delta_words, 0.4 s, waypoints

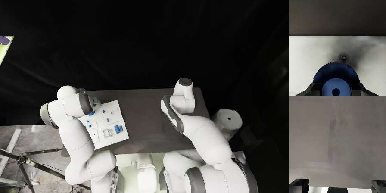R 213 897 522, 1 100 1, 100 -1 8, 78. L -448 1153 646, -2 100 0, 94 2 34, 33. Camera 1208, 1 82 57, 100 -1 0

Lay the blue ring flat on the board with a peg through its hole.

L right 2 near 2 cw 1 tipright 1 close 5
